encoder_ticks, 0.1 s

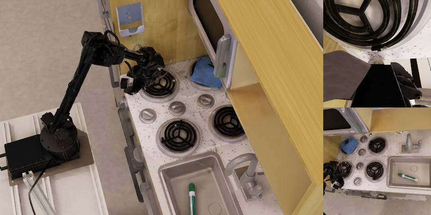R joints 22 38 12 33 65 24, 249 185 32, -47 34 -82, -42 -90 -13, 49. Camera 66 -673 1204, 17 52 -83, 94 -33 -1
2301,2480,2188,2425,2783,2319,49

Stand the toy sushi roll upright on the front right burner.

2318,2486,2219,2459,2739,2295,50
